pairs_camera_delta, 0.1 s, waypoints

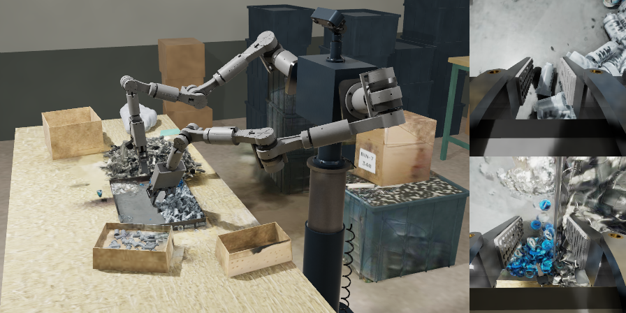R -353 43 2126, 8 93 37, -34 -32 88, 47. L -275 154 1974, -33 61 72, 87 -11 49, 29. Camera 845, 0 -94 -34

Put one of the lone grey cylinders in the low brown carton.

R: position x=+0 y=+0 z=+0 rotation rx=+0.1 ry=-0.1 rz=-0.4 grip=-1 | L: position x=+0 y=+3 z=+0 rotation rx=-0.3 ry=-0.1 rz=+0.1 grip=+1
